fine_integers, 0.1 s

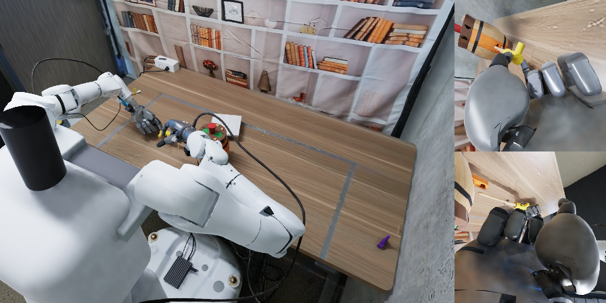R 362 144 171, -22 54 -81, -94 -34 3, 47, tips -66 -135 233, -63 -194 232, -28 -136 138, -7 -141 132, 7 -152 120. L 480 251 72, -46 -89 1, 0 -1 -100, 19, tips -62 152 219, -63 183 219, -32 148 125, -15 158 120, 5 162 111. Camera -231 -439 965, 60 31 -73, 46 -89 0
36182,14390,17050,-22150,15752,7346,4714,-6558,-13539,23292,-6299,-19436,23221,-2824,-13624,13755,-680,-14100,13247,686,-15209,12037,47957,25072,7202,-4740,-19424,19691,1861,-6201,15236,21856,-6266,18254,21940,-3183,14849,12548,-1524,15756,12018,463,16177,11107

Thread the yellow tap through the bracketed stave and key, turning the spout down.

36204,14374,17073,-22153,15750,7344,5039,-6546,-13571,23289,-6277,-19379,23217,-2823,-13621,13760,-680,-14101,13247,686,-15209,12037,47763,24873,6703,-4634,-19413,19467,0,-6208,15225,21860,-6262,18247,21938,-3179,14842,12563,-1524,15756,12018,459,16184,11099
